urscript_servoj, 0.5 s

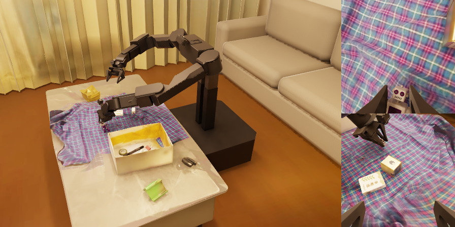R joints -53 61 64 -97 -71 13 26, 611 -229 183, 60 62 -50, 72 -70 0, 76. L joints 71 -5 -85 31 46 -37 -31, 763 11 47, 36 -38 -85, -92 -30 -26, 24. Torso joints 239. Base. Camera 1028 1647 1200, -34 -75 -56, -91 41 0
servoj([-0.9252, 1.0656, 1.1108, -1.7008, -1.2464, 0.2234, 0.4471]) # right
rq_move(61) # right
servoj([1.2451, -0.0912, -1.4794, 0.5459, 0.7974, -0.6473, -0.5396]) # left
rq_move(194) # left
set_torso([0.239])
set_base([0.000, 0.000, 0.0000])

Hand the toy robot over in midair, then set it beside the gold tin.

servoj([-0.9065, 1.0656, 1.1080, -1.7032, -1.2628, 0.2135, 0.3991]) # right
rq_move(59) # right
servoj([1.2710, -0.1816, -1.4131, 0.7324, 0.9214, -0.6066, -0.7251]) # left
rq_move(205) # left
set_base([0.000, 0.000, -0.0003])
